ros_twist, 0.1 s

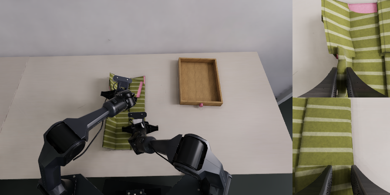R 290 -14 20, 62 -2 -79, -1 -100 3, 25. L 407 102 99, 50 32 -81, -3 -93 -38, 12. Camera -13 -45 887, 46 0 -89, -2 -100 -1

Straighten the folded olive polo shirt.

right_twist: {linear: {x: 0.000, y: 0.000, z: 0.000}, angular: {x: 0.00, y: 0.00, z: 0.00}}
right_gripper: {position: 0.026}
left_twist: {linear: {x: 0.005, y: -0.120, z: -0.054}, angular: {x: 0.05, y: 0.00, z: -0.02}}
left_gripper: {position: 0.000}
